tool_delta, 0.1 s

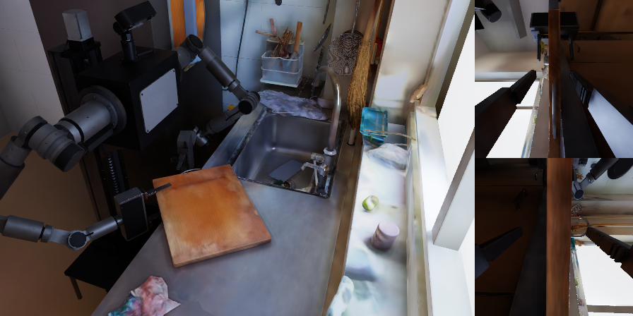R -232 816 957, 77 2 64, 1 -100 1, 92. L -211 810 1084, -6 0 -100, 1 100 0, 49. Camera 822, 0 56 83, 100 0 0

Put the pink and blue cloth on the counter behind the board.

R500500500500500500501 L510493446499504499501
